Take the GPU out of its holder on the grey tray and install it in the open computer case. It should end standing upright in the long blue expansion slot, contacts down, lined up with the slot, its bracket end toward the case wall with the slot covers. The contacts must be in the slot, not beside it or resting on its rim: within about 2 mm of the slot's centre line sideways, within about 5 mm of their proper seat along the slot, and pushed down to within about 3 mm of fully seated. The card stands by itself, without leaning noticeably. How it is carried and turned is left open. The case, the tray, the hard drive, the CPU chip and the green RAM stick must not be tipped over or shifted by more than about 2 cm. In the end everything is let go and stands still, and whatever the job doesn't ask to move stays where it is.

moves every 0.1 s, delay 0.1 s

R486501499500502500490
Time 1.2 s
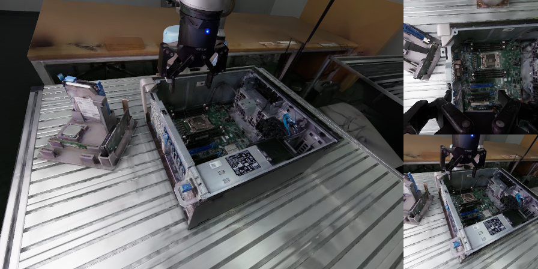C547 R500564342499600504592499539090

R471501497500505501490
R449502495500511501480
R439502494500516502489
R430503493500520502480
R429503493501522503489
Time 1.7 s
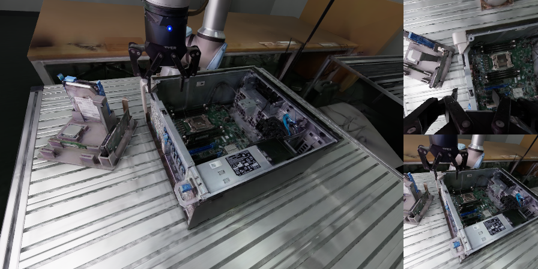C547 R485565341499600504596500528071

R428506492501521503480
R429509492501520502489
R441525493500515502480
R452537495500512501489
R474542498500505501490
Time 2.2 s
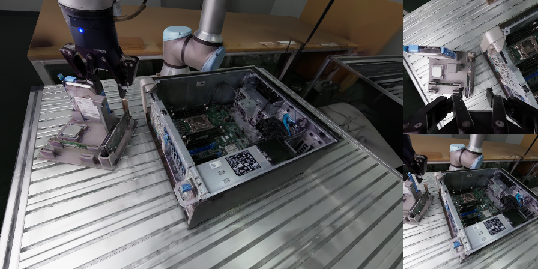C547 R452571336496600506600504496045

R487535499
R499519500
R499508500
hold
hold
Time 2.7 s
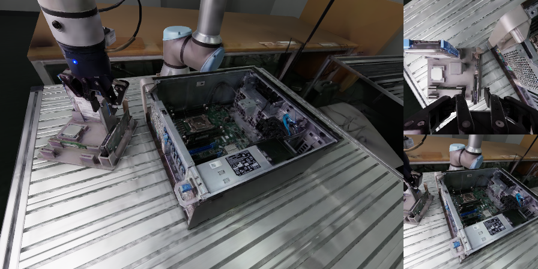C547 R448582336496600506600504493040

R500509500
R501518500
R502529501
R503532500
R502535500
R502535500500501501500
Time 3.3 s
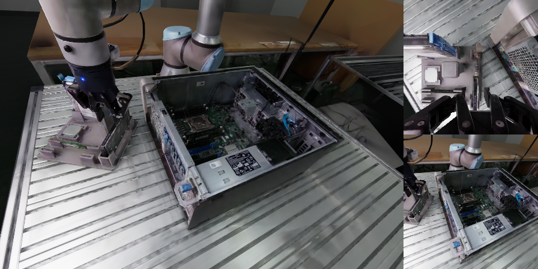C547 R448592336496600506600504493040

R501533501
R501529500
R500523500
R500520500
R501514500
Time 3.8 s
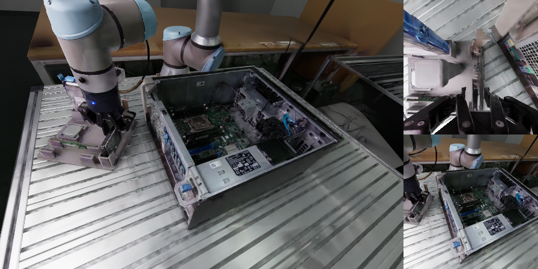C547 R448606336495600506600505492040

R501511500
R501505500
R500502500
hold
hold
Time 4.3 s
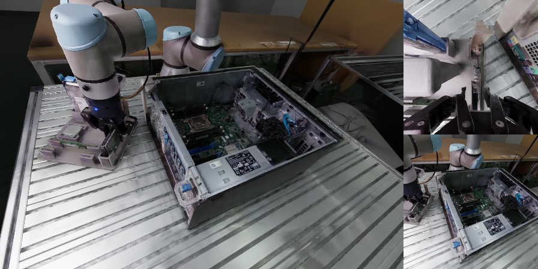C547 R448609336495600506600505492040

R500500500500500500460
R500500500500500500460
R500500500500500500461
R500500500500500500477
R500500500500500500483
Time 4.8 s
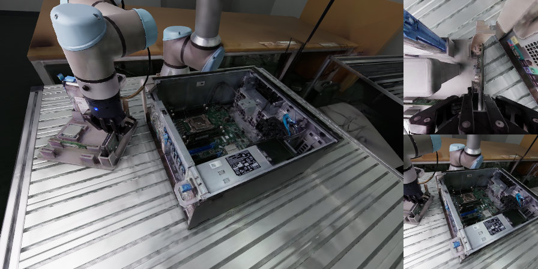C547 R448609336495600506600505492017

R500500500500500500483
R500500500500500500483
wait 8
R500492500
R500483500
R500468499
R500459499
R499444499
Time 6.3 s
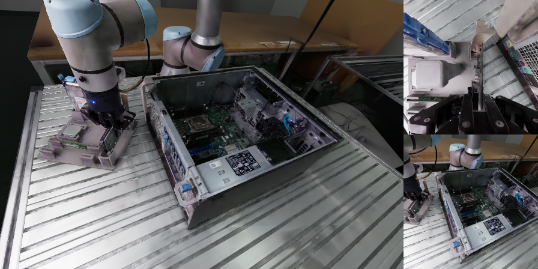C547 R449604336495600506600505492017

R499436500
R500429500499498500490
R501428500499496500490
R514434499499482499490
R525441498499469499490
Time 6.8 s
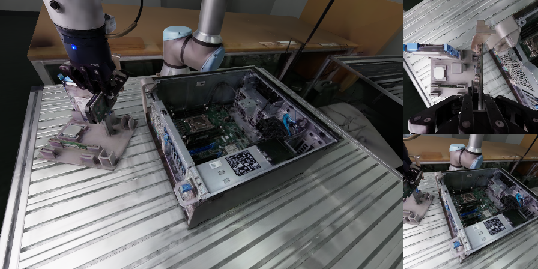C547 R449573336495600506600505496017

R540462498499460499490
R545476499499459499490
R548492499499459499490
R546498500499459498490
R544502499500459498490
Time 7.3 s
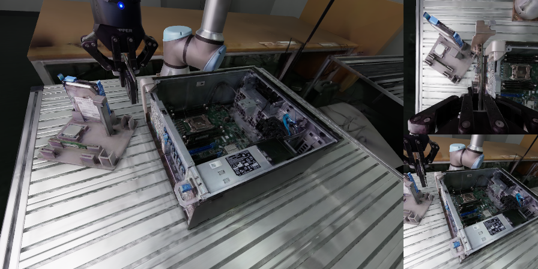C547 R467559336495600501584503554017

R543503499500459498490
R543503499500459499490
R543504500500459498490
R544503499500459498490
R544504499501459498490
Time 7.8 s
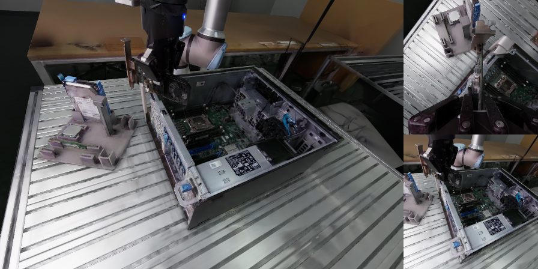C547 R484561336497600500540501591017

R547504499501459499490
R549504499501459499490
R551504499501463499490
R550504498501467499490
R540503499500476500490
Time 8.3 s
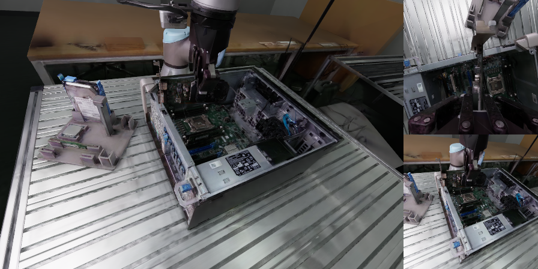C547 R508563336500600501473499596017

R531502499500483500490
R516501499500493500490
R507500499
hold
hold
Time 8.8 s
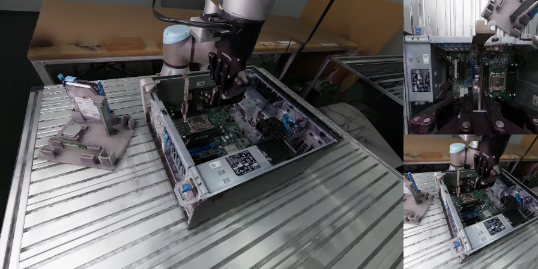C547 R518564336500600501455499589017

hold
R500508500
R500518500
R499528500
R499531501
R499534501499500500490
R500537501
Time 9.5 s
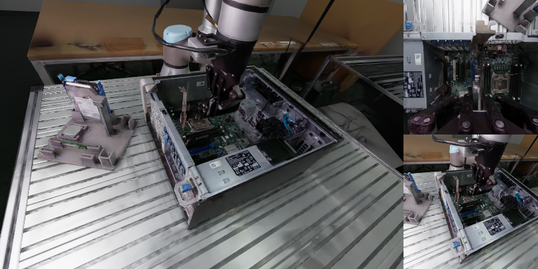C547 R518573336500600501455499589017

R500538500
R500539500
R500536501
R500534501
R500530501
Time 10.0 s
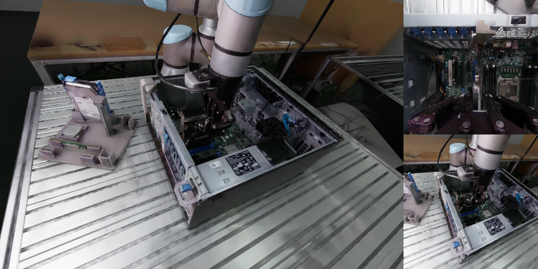C547 R518588336500600500455500589017

R500528500
R498523500
R497520499
R495516498
R494513497
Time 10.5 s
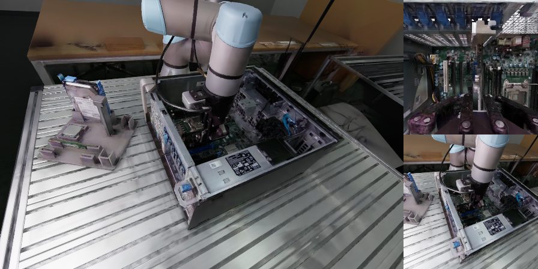C547 R518600336500600500455500589017

R494508498
R495506498
R497503499
R498502500
hold
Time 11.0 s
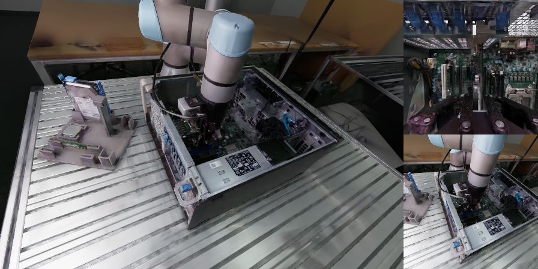C547 R515603335500600500455500589017

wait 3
R499502499500500501490
R499502498
R499503498
R500502498
R500503499
R500503499
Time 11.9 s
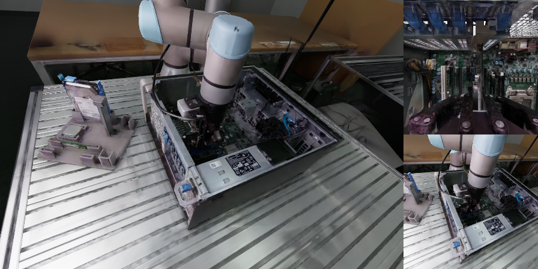C547 R515604334499600500455499589017

R500503500
R500503500
R500502500
R500502500
R500502500
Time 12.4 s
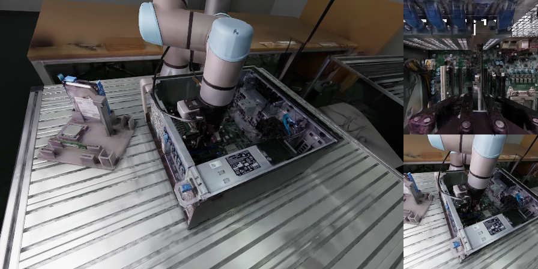C547 R515605334499600500455500589017

R500503500
R500503500
R500503500
R500504500
R500504500
R500503500
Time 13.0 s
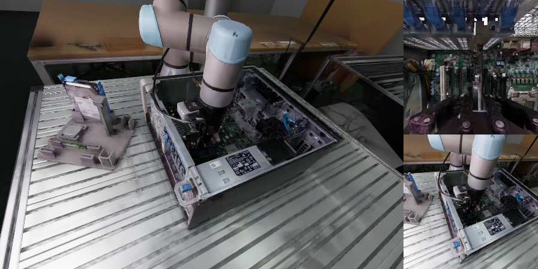C547 R515606334499600500455500589017

R500502500
R500502500
R500502500
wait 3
R500501500500500501517
R500501501500500501517
R500501501500500501517
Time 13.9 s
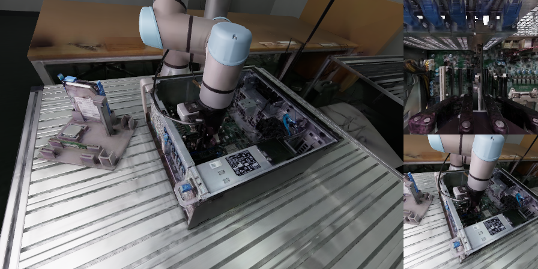C547 R515607334499600500455499589020

R501501500500500500511
hold
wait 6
R500492500
R500484500
R500468501
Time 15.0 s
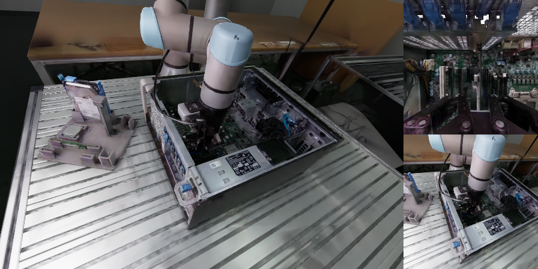C547 R515606334499600500455499589034

R500460500
R501450501
R503448501
R507447504
R510448505
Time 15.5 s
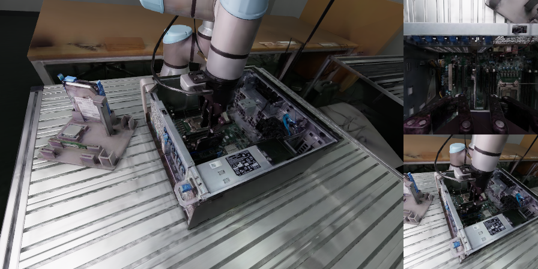C547 R516587334499600500455499589034

R510455506
R509461505
R505479503
R503491502
hold
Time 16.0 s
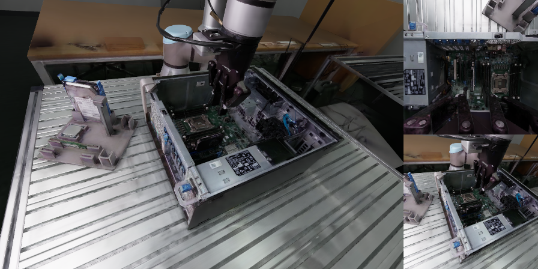C547 R519570336499600500455499589034

hold
hold
hold
hold
hold
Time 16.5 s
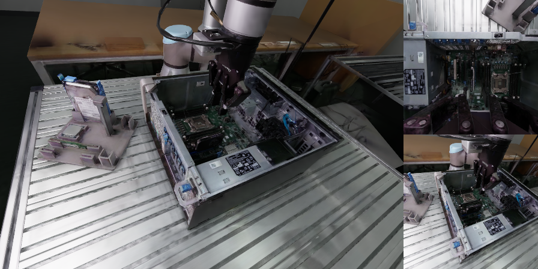C547 R519570336499600500455499589034

hold
hold
hold
hold
hold
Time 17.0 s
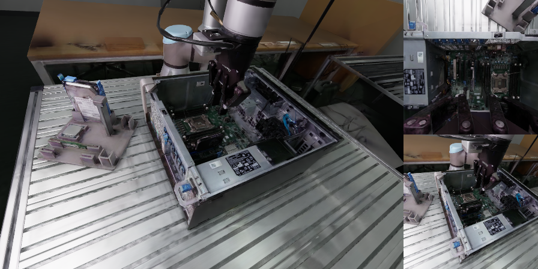C547 R519570336499600500455499589034

hold
hold
hold
hold
hold
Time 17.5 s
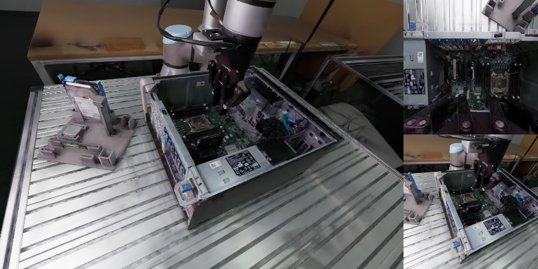C547 R519570336499600500455499589034

done
